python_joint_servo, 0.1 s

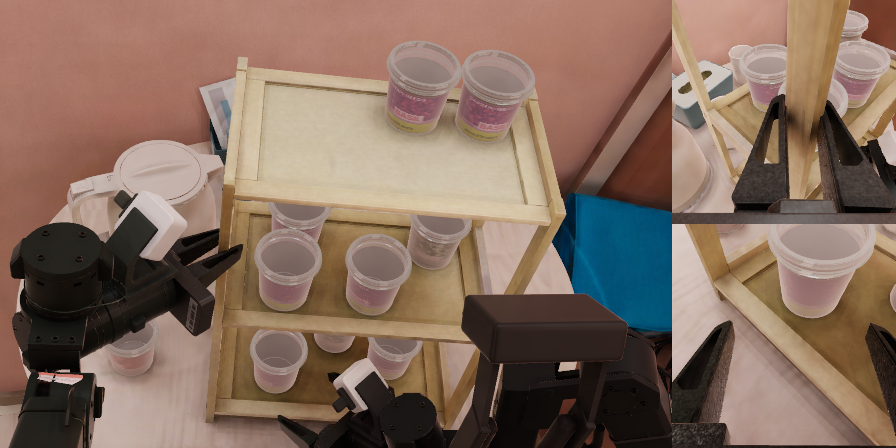R joints 72 125 -28 -76 -32 9, 226 60 69, 73 57 -38, 62 -79 0, 82. L joints -3 64 -35 -24 -50 5, 255 169 329, 60 -79 -13, -80 -60 -1, 20. Camera -250 218 954, 64 -19 -75, -14 -98 13
right.servo_j([1.254, 2.182, -0.489, -1.322, -0.556, 0.154])
right.gripper.move(0.082)
left.servo_j([-0.045, 1.124, -0.612, -0.414, -0.871, 0.095])
left.gripper.move(0.020)

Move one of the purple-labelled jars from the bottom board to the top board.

right.servo_j([1.243, 2.214, -0.510, -1.341, -0.564, 0.156])
left.gripper.move(0.012)
